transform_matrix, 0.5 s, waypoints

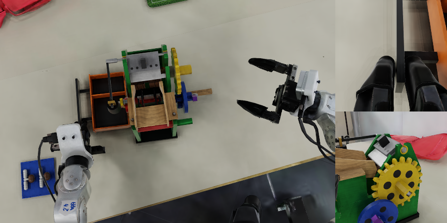R 317 -174 207, 55 83 11, 84 -55 -1, 81. L 373 182 28, 85 -12 -51, -14 -99 -2, 5. Camera 149 32 835, 24 -7 -97, -27 -96 0
right matrix: -0.049 0.835 0.547 0.317 -0.094 -0.549 0.830 -0.174 0.994 -0.011 0.105 0.207; gripper: 0.081
left matrix: 0.500 -0.144 0.854 0.373 -0.089 -0.989 -0.115 0.182 0.862 -0.019 -0.507 0.028; gripper: 0.005

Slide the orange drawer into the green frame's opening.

right matrix: -0.051 0.840 0.541 0.317 -0.094 -0.543 0.834 -0.174 0.994 -0.009 0.106 0.207; gripper: 0.082
left matrix: 0.496 -0.122 0.860 0.373 -0.068 -0.993 -0.101 0.182 0.866 -0.008 -0.500 0.033; gripper: 0.000
